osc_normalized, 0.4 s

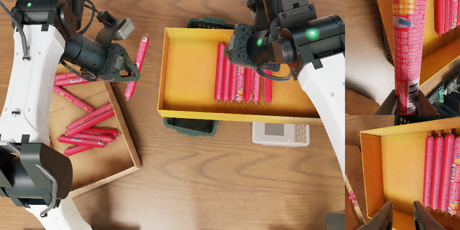R 413 -61 235, 27 47 -84, -5 -86 -50, 21. L 378 147 201, -11 -60 -79, -24 -75 61, 16. Camera 144 -3 875, 21 9 -97, 2 -100 -9

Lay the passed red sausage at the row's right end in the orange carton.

[-0.009, 0.180, 0.072, 0.203, 0.005, 0.006, 0.58, 0.002, -0.255, 0.023, -0.151, 0.087, 0.131, 0.78]
